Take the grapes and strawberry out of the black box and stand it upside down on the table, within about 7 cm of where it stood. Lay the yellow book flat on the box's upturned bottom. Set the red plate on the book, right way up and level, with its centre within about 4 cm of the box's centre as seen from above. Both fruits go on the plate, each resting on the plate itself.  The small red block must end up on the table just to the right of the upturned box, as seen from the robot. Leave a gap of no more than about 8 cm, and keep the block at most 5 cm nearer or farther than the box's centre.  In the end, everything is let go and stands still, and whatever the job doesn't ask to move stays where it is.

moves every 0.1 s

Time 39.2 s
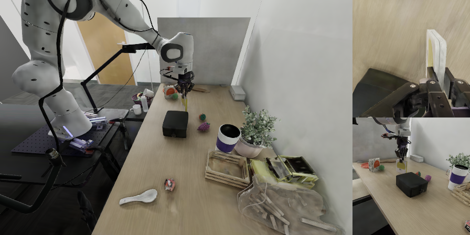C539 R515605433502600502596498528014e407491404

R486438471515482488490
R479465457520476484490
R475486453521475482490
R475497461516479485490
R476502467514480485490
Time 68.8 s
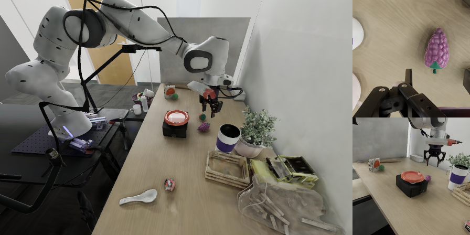C539 R545607385502600496451505587065e427512390

R497501504504500504500
R496502504504500504500
R497502502504500503500
R498502501503500502500
R499502500
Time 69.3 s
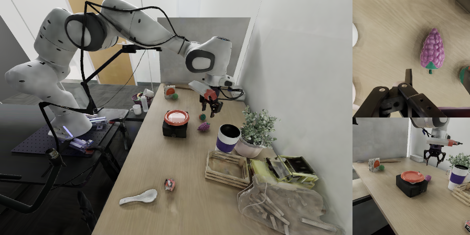C539 R544608385499600500451500587065e428514389

hold
hold
R499499502
hold
hold
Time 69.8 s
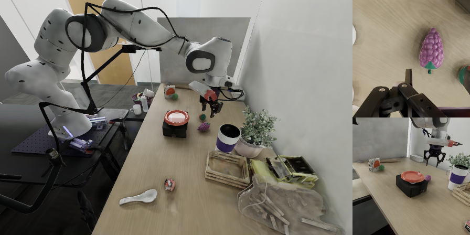C539 R544608386498600500451499587065e428515389

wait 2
R497513501499501500500
R495526503499503499500
R493544504499504499500
R494558505499505499500
R495559503499504499500
R498553501499503499500
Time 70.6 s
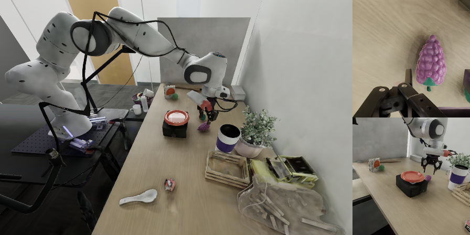C539 R542624387497600500452498588065e430518390

R500540500499503498500
R501529499499503498500
R502516500499502498500
R502507500499502498500
R503502500499502498500
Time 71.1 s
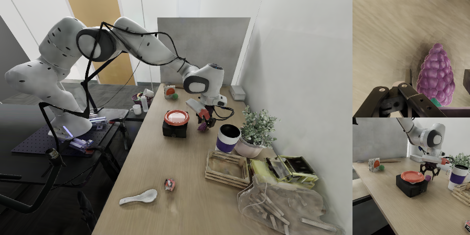C539 R541633387497600500453498588065e431523390

R503501500499502497500
R503501500499502498460
R502500500499502498460
R500501500499502499460
R499501499499501499460
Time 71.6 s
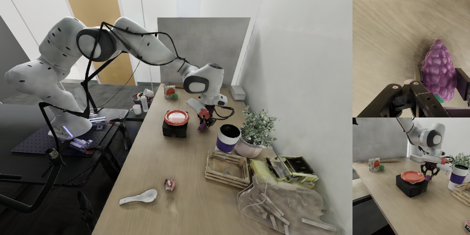C539 R542632388498600500454499589044e431523390

R498502499499501499460
R497502498500500500460
R496502499500500500460
R496502499
R496502499
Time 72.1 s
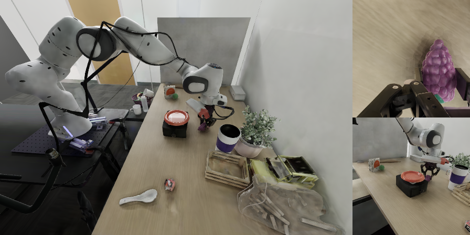C539 R543633388500600500454500589044e431522390

R496501499
R496501499
R497501499
R498501499
R498501500
